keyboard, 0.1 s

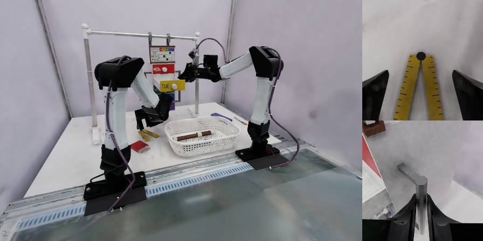R -9 170 999, -90 -1 44, 44 0 90, 12. L -195 391 836, -65 36 67, 72 0 69, 89. Camera 456, 0 40 91, 100 0 0

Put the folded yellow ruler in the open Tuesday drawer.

R> x12 L> f6 k1 l1
